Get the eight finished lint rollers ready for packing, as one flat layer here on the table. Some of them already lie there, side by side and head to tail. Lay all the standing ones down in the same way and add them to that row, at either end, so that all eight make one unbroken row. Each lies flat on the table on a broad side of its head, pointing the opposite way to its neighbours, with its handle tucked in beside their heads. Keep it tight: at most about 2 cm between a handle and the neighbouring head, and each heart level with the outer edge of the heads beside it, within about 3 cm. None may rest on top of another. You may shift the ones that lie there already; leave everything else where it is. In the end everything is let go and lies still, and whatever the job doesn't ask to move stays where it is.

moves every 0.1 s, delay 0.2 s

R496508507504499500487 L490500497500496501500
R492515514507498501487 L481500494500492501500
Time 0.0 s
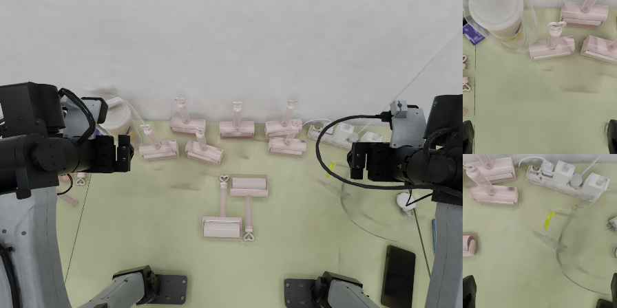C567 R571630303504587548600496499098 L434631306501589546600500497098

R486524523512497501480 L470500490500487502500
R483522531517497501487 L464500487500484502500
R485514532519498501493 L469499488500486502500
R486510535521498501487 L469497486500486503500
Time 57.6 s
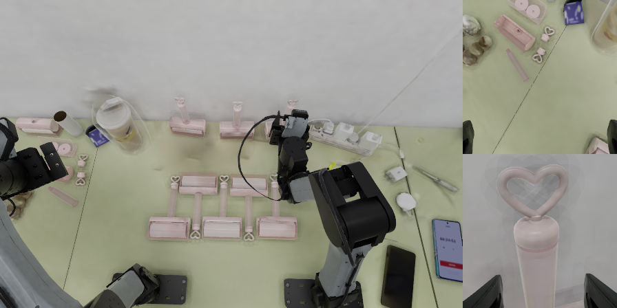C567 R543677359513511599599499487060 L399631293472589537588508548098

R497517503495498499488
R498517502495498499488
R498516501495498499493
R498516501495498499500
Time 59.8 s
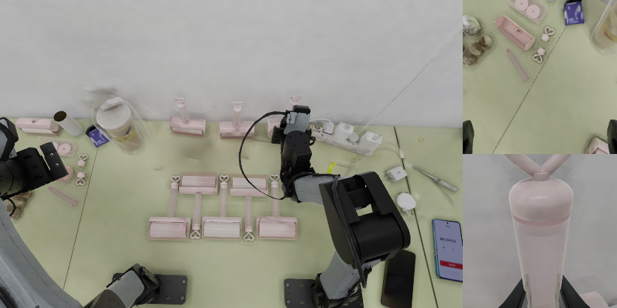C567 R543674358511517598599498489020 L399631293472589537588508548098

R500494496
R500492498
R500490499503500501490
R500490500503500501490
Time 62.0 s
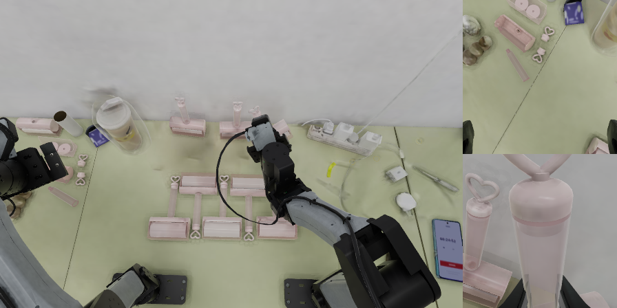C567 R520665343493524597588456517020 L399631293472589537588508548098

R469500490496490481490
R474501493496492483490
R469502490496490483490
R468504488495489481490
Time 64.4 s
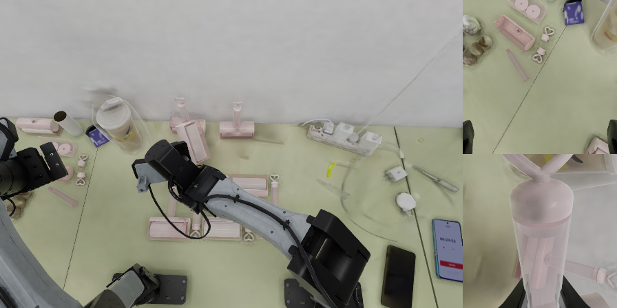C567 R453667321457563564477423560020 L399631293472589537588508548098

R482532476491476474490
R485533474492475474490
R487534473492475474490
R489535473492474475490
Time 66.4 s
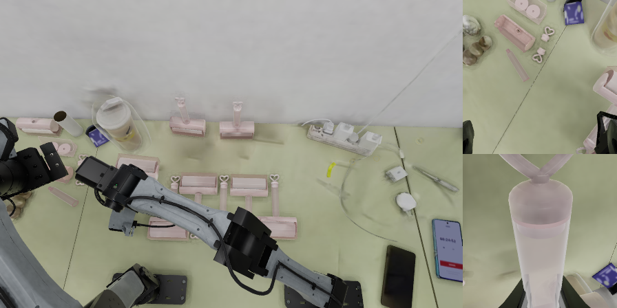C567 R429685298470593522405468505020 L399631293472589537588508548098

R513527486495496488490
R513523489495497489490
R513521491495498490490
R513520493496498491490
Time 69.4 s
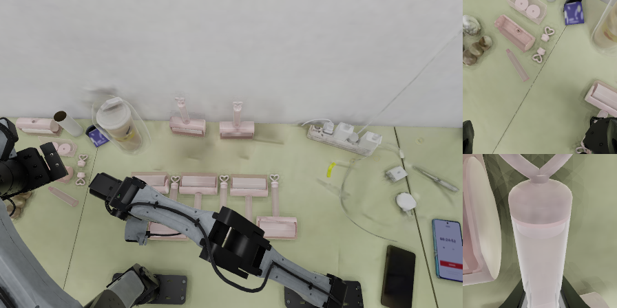C567 R434704292482597515402481501020 L399631293472589537588508548098

R499498502501500504490
R501499501
R503498500
R502499500
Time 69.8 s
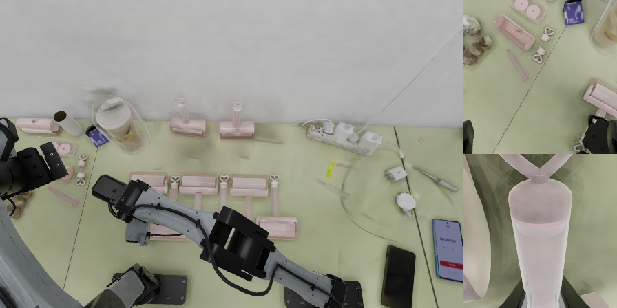C567 R433705292478596517403478500020 L399631293472589537588508548098

R502499500500500500515
R502499499500500500515
R502499499500500500513
R503499500
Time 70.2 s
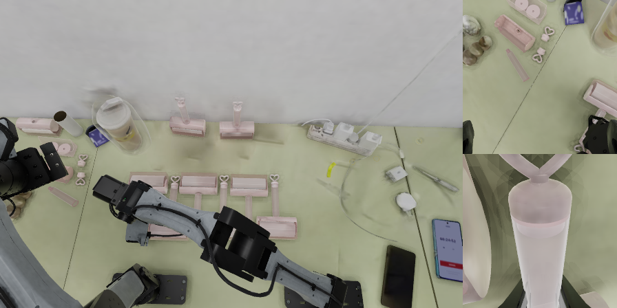C567 R433705292477596517403477500027 L399631293472589537588508548098

R503497500
R501495500
R502491499500500500510
R502486498500500500510
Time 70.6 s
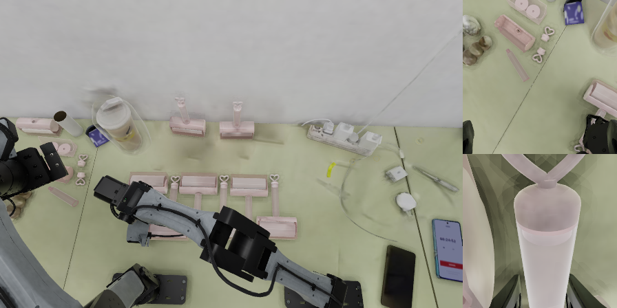C567 R434706292478596517403477500034 L399631293472589537588508548098

R504485497500500500506
R504485497
R504487497
R505491497
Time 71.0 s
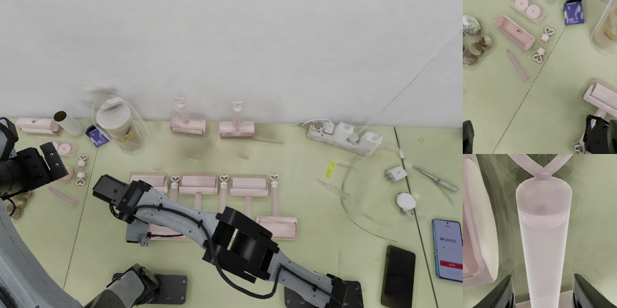C567 R434702292477596517403476500043 L399631293472589537588508548098

R506493497
R505492497
R505493497
R503495497
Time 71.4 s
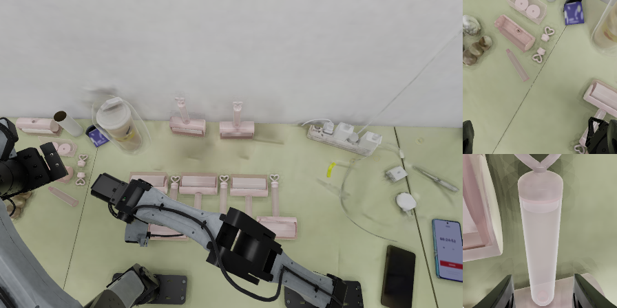C567 R435699291476596517403476500043 L399631293472589537588508548098

R502496498
R502498498
R502499498
R501499498
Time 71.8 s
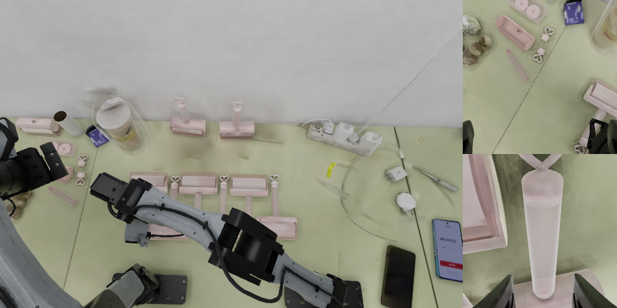C567 R435698291477596517403476500043 L399631293472589537588508548098

R501499499
R500498499
R499498499
R499498500
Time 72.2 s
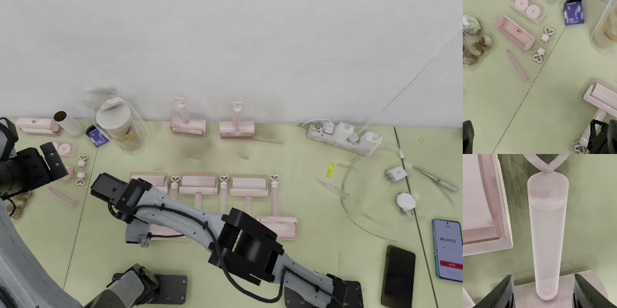C567 R436698291478596517403477500043 L399631293472589537588508548098

R498498500
R498498500
R498498500
R498498500
R498498501
R498498501
R499498501
hold
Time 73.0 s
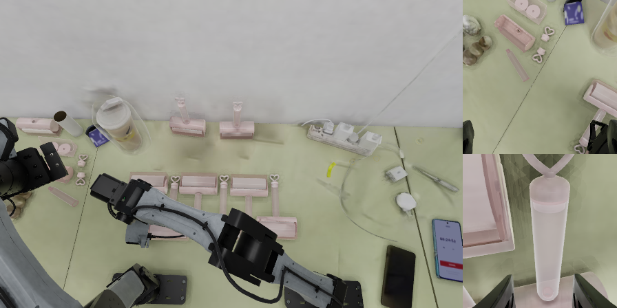C567 R436698291478596517403477500043 L399631293472589537588508548098

hold
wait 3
R510490503500504500500
R520479506500507500500
R525475507499508499500
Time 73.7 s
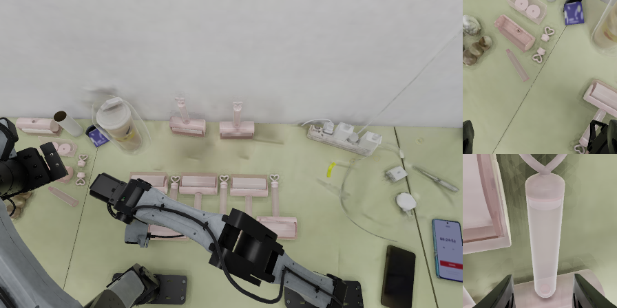C567 R436697291477596517403477500043 L399631293472589537588508548098

R532475508499510498500
R539482511498512497500
R546488511497514495500
R548489510497515495500
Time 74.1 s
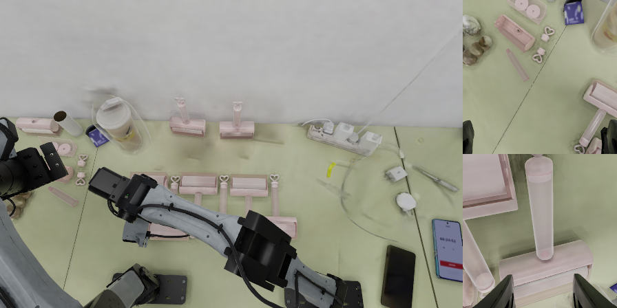C567 R440686291474595519404473506043 L399631293472589537588508548098

R547488509498515496500
R547487508498515496500
R547488507498515497500 L505504506502502500487
R547489508498515497500 L510509512504503500487
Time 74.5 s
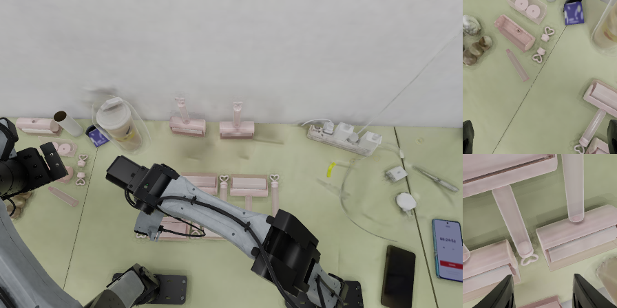C567 R454677295478595521406474522043 L399631293472589537588508548098

R548491507497516497500 L515513517506504501493
R548492506498516497500 L519514523510505502487
R548493505498516497500 L520514529513505503487
R549493504497515496500 L521514533515505503493
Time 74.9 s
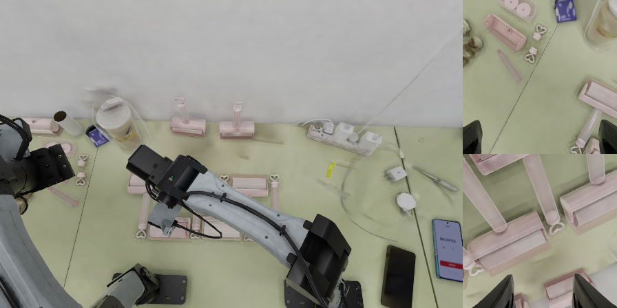C567 R466671297480595524410473534043 L403635296475589539590506544083

R549493504497515497500 L521514535516505504487
R549494504497515497500 L520514536517505504487
R550495502497515496500 L520513536518504504493
R549495501498515497500 L520512536519504503500
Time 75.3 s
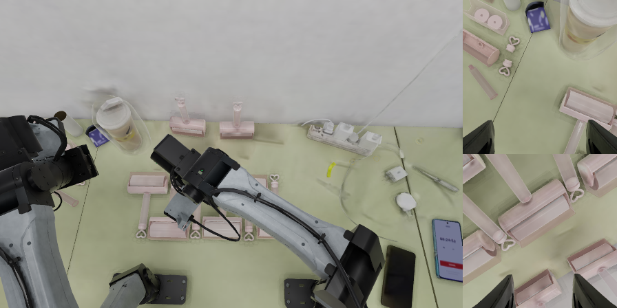C567 R481663299483595527418471549043 L414645304479584550594503534061

R549496500498515497500 L520511536519504503500
R550497500497516497500 L521510536519504503500
R549497500497516497500 L521509535520503503500
R548498499497516497500 L521508534520503503500
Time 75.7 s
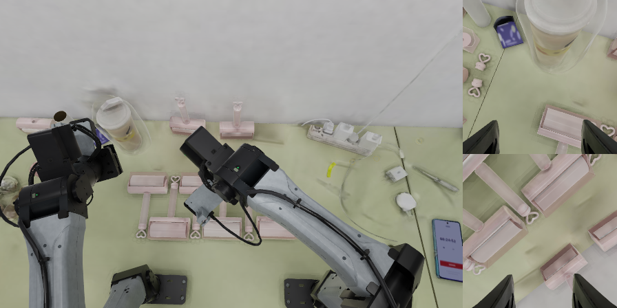C567 R493658299485594530425470559043 L421653312482578560596501528061

R549499497497515497500 L521507533520503503500
R548498496497515497500 L520504532520503503500
R548498496497515497500 L520502531520503502500
R548499496497515497500 L519502530520503502500
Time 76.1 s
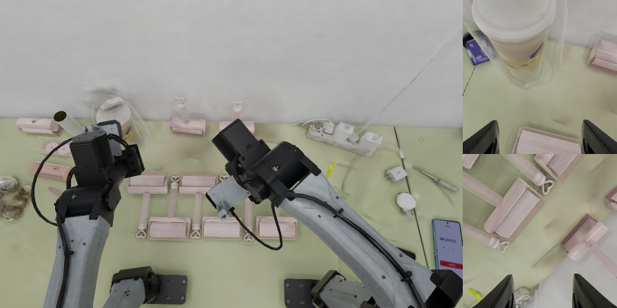C567 R509652300489594533438467571043 L432662320487569571598499519061

R548500495497515497500 L518502529519503502500
R548501493497516498500 L518504529518503501500
R547500493497515498500 L517503528517502501500
R532505494496511497500 L510496522514501501500
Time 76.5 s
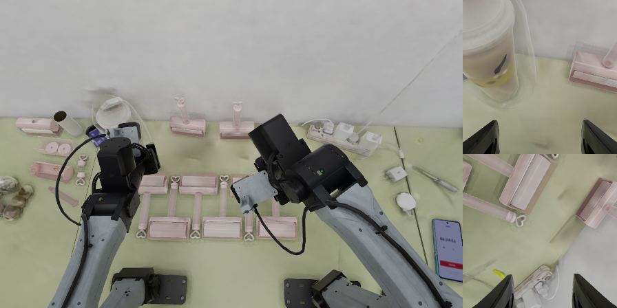C567 R522648299492593536450465579043 L438667326490560579599499513061

R532505494496510498500 L510495520514501501500
R535505493496512498500 L510495520515501500500
R543502492496515499500 L515503521515503501500
R531503493496510499500 L511502516511502500500
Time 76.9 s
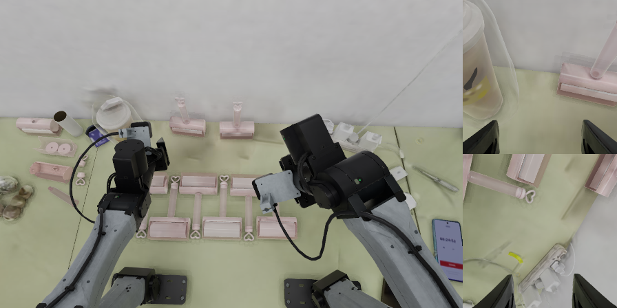C567 R534645298497592539461463585043 L443670331493552585600498510061

R529503492496510499500 L510498516513502501500
R531504491496510499500 L511494517515502501500
R538501490497513500500 L515499517515503501500
R542499488498515500500 L516503516514504501500
